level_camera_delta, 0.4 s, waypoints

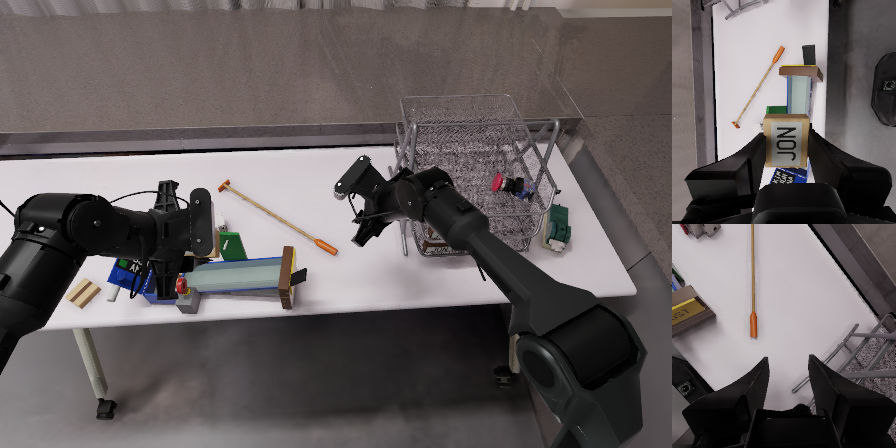R 69 598 453, -26 83 49, 57 -28 77, 41. L -200 506 316, 25 86 44, 7 43 -90, 42. Camera 773, 1 82 58, 100 -1 0

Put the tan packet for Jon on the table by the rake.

R604471487498574535502 L636523501487519488493
